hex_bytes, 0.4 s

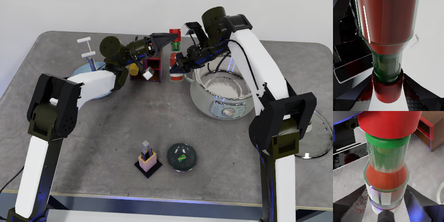R 38 525 535, -66 73 16, 61 40 69, 42. L 28 441 591, 93 -32 18, 2 55 84, 33. Camera 726, 1 81 58, 100 -1 0

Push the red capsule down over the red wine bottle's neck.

800800800800800800FFF8708057D3800800800C05
